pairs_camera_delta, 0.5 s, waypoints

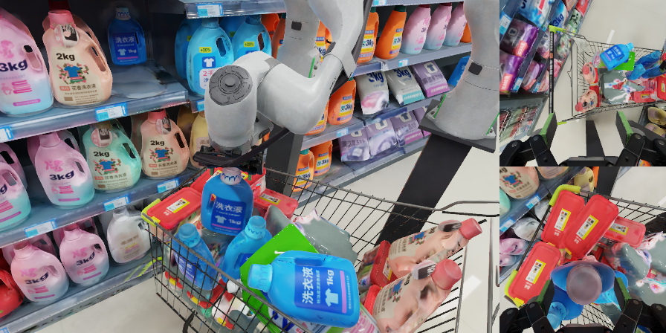R -46 18 802, -5 42 91, 99 15 -2, 88. L 514 -235 455, -34 92 21, -84 -40 37, 88. Camera 1454, 8 -79 -61

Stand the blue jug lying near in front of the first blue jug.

R: position x=+0 y=-1 z=+0 rotation rx=-0.6 ry=-0.1 rz=-0.2 grip=-61
